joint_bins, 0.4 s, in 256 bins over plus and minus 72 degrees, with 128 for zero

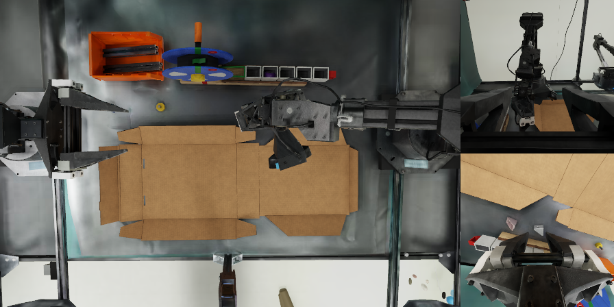R joints -5 13 21 -7 54 -109, 55 -91 57, 11 3 -99, -33 94 -1, 43. L joints 0 -55 64 -1 -9 1, -4 177 328, -2 -100 1, -100 2 0, 54. Camera -22 5 864, -3 -1 -100, 0 -100 1

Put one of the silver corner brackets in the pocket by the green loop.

128 128 128 128 128 128 207 128 128 128 128 128 128 255
